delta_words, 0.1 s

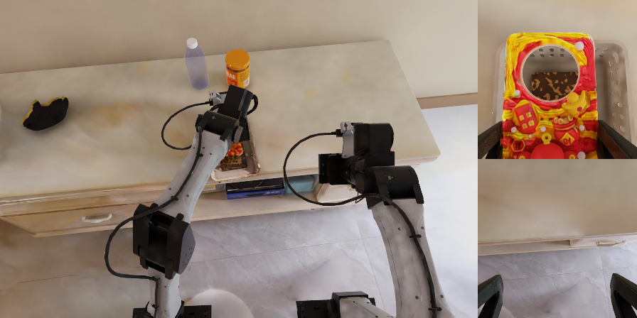R 231 673 329, -3 83 55, 100 0 4, 85. L -54 733 467, -10 83 54, 98 0 18, 73. Camera 956, -2 89 46, 100 2 0

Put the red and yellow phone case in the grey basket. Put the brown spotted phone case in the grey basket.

R tipaway 0 open 1 L right 1 up 2 near 2 tipaway 0 close 11
